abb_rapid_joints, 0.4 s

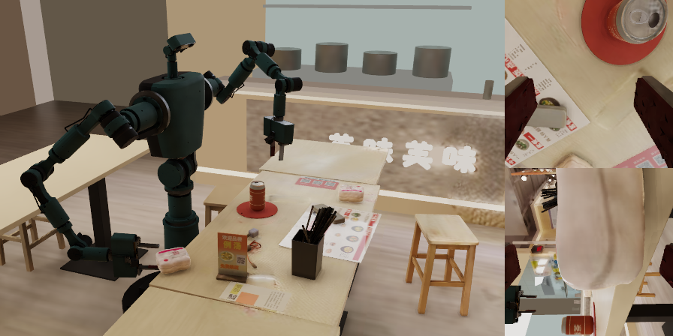R joints 44 -74 78 76 3 61 -89, 153 -450 27, 96 30 -2, -2 0 -100, 74. L joints -48 105 60 -71 8 -67 -87, 416 63 260, -3 -3 -100, -79 61 1, 50. Camera 951 -1672 868, -32 88 -34, 94 35 0
T_ROB_R: MoveAbsJ [43.7,-73.7,78.3,75.6,2.9,61.5,-88.8], vmax, fine, tool0;
T_ROB_R: g_MoveTo 73.8;
T_ROB_L: MoveAbsJ [-48.4,105.2,60.3,-71.0,7.6,-66.6,-87.0], vmax, fine, tool0;
T_ROB_L: g_MoveTo 49.8;

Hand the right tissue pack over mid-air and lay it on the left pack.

T_ROB_R: MoveAbsJ [45.3,-73.9,78.0,76.9,3.1,58.5,-88.8], vmax, fine, tool0;
T_ROB_R: g_MoveTo 33.8;
